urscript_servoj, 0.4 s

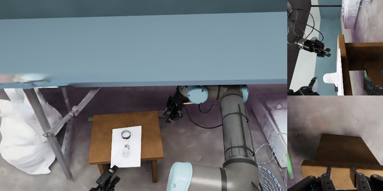R joints 64 -78 78 -79 -65 -113, 588 -257 345, 5 46 -89, -99 10 0, 40. L joints 58 -74 152 -257 -111 -89, 404 34 303, 61 -79 -2, 0 3 -100, 88. Camera -109 38 1233, 69 -18 -70, -28 -96 -3
servoj([1.1091, -1.3692, 1.3599, -1.3851, -1.1280, -1.9666]) # right
rq_move(140) # right
servoj([1.0147, -1.2911, 2.6489, -4.4789, -1.9308, -1.5447]) # left
rq_move(0) # left

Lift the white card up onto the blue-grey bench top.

rq_move(141) # right
servoj([1.0012, -1.2614, 2.6440, -4.5193, -1.9177, -1.5680]) # left
